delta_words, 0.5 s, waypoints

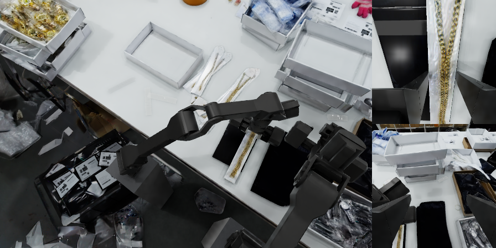R 354 707 222, 47 62 63, 79 0 -61, 86. L 218 973 329, -4 100 -1, 88 2 -48, 38. Camera 1001, -3 93 36, 100 3 0

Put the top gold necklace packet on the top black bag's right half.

R right 0 L right 2 down 8 away 1 tipaway 0 open 17
